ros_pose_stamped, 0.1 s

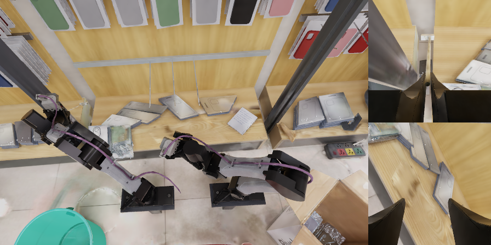R 211 71 422, 68 67 -29, 68 -45 58, 59. L 381 563 410, 92 5 -38, 5 -100 -1, 6. Camera -180 24 1282, 48 0 -88, -5 -100 -2
right_pose: {position: {x: 0.2110, y: 0.0707, z: 0.4218}, orientation: {x: -0.608, y: -0.525, z: -0.594, w: 0.038}}
right_gripper: {position: 0.0590}
left_pose: {position: {x: 0.3810, y: 0.5628, z: 0.4099}, orientation: {x: -0.830, y: -0.018, z: -0.558, w: 0.015}}
left_gripper: {position: 0.0055}

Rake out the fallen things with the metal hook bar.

right_pose: {position: {x: 0.2111, y: 0.0709, z: 0.4218}, orientation: {x: -0.607, y: -0.525, z: -0.595, w: 0.039}}
right_gripper: {position: 0.0594}
left_pose: {position: {x: 0.3770, y: 0.5759, z: 0.3811}, orientation: {x: -0.833, y: -0.028, z: -0.553, w: 0.022}}
left_gripper: {position: 0.0000}
